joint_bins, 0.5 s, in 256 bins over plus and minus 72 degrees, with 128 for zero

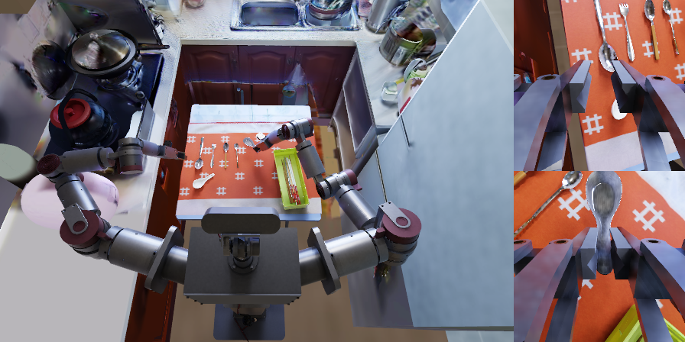R joints 163 -97 -90 -36 11 79 -25, 580 -35 64, 38 33 -87, 74 -67 7, 11. L joints 1 35 -8 -120 -72 75 -76, 460 301 154, 40 -23 -89, -17 -97 17, 21. Camera -200 -30 1222, 49 0 -87, 1 -100 1

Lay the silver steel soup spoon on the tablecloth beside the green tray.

131 125 137 126 120 133 126 0 128 128 128 128 128 128 128 68
